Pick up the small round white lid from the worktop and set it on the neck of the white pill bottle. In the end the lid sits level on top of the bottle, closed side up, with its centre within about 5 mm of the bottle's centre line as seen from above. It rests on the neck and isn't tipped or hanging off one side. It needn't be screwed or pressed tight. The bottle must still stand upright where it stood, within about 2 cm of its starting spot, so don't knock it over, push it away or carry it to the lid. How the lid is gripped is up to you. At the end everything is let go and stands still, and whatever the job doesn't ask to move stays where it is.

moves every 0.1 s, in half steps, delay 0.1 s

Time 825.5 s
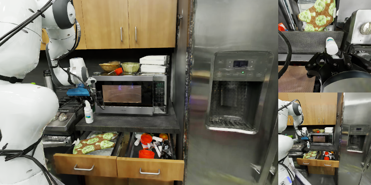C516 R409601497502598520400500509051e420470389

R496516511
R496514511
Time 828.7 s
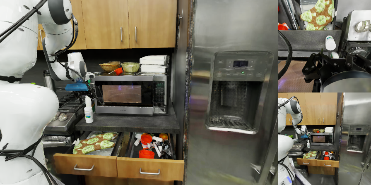C516 R408591496503598521401501510076e419466383

R498444422
R501472443
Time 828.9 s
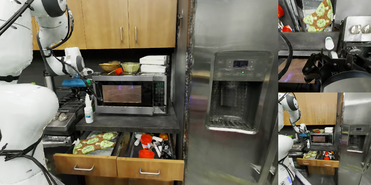C516 R408584491503598521401501511076e418462376

R501492462
R500502476
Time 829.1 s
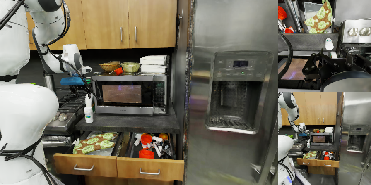C516 R408581488503598521401501511076e418460372

R498504486
R499504490
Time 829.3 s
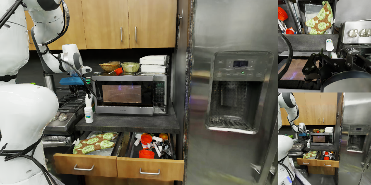C516 R408581487503598521401501511076e417460371

R498502491
R499500493
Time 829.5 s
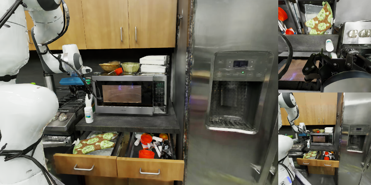C516 R408582486503598520401501510076e418460371

R499498496
hold
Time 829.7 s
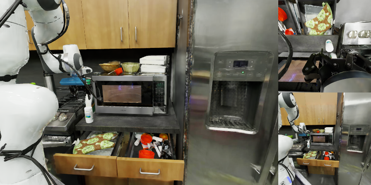C516 R408582486502598520400500510076e418460371

hold
hold
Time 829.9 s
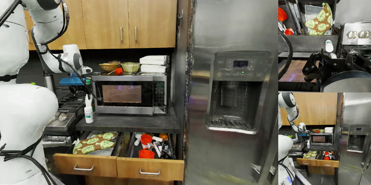C516 R408582485502598520400500509076e418460371

hold
hold
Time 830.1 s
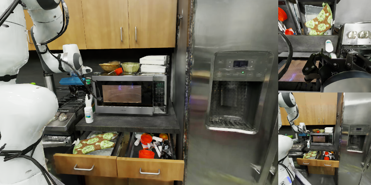C516 R408581485502598520400500509076e418460370

hold
hold
hold
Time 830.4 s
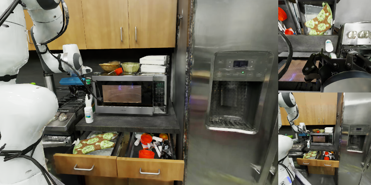C516 R408581485502598520400500509076e418460370

hold
hold
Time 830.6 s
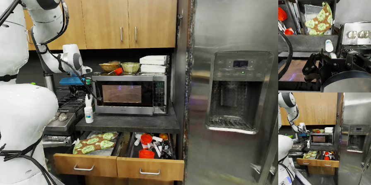C516 R408581485502598521400500509076e418460370

hold
hold
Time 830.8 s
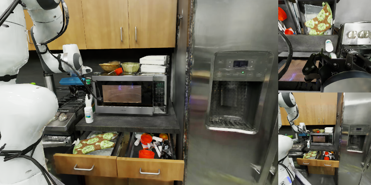C516 R408581485502598521400500509076e418460370

hold
hold
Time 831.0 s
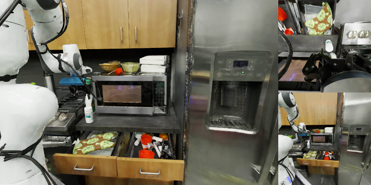C516 R408581485502598521400500509076e418460370

hold
hold
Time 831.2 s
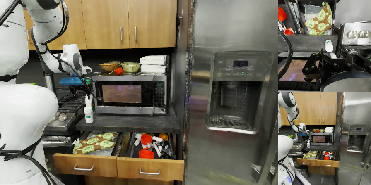C516 R408581485502598521400500509076e418460370

hold
hold
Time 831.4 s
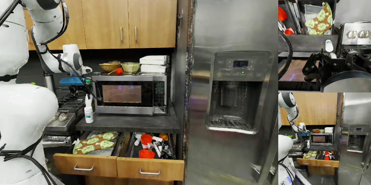C516 R408581485502598521400500509076e418460370

done
